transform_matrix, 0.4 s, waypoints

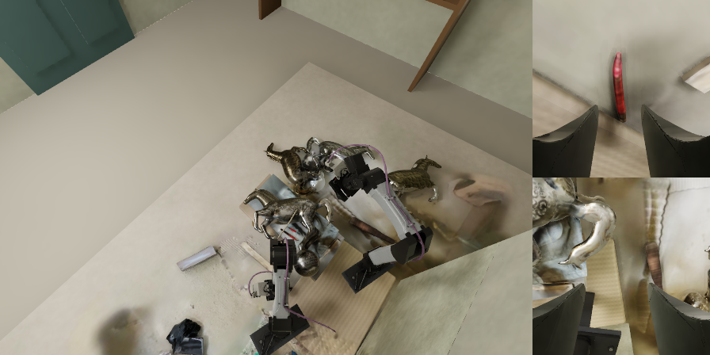R 297 -261 206, 43 3 -90, 22 -97 7, 60. L 138 127 -204, 8 8 -99, 92 -40 5, 40. Camera 17 285 1257, 42 -25 -87, -51 -86 0
right matrix: 0.874 0.217 0.434 0.297 0.226 -0.974 0.033 -0.261 0.430 0.069 -0.900 0.206; gripper: 0.060
left matrix: 0.392 0.916 0.085 0.138 0.914 -0.398 0.076 0.127 0.103 0.048 -0.994 -0.204; gripper: 0.040

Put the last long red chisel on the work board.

right matrix: 0.875 0.216 0.434 0.297 0.225 -0.974 0.032 -0.261 0.429 0.069 -0.901 0.206
left matrix: 0.372 0.925 0.080 0.135 0.922 -0.378 0.083 0.130 0.107 0.043 -0.993 -0.239
